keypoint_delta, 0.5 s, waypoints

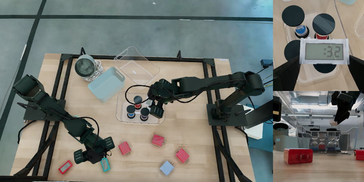R 90 854 344, -49 86 15, 30 0 95, 62. L -171 955 81, 21 85 -48, 92 0 40, 57. Camera 1014, 1 91 42, 100 -1 0

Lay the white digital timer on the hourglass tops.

R500529500512501540488500462 L529534475504499501496500498
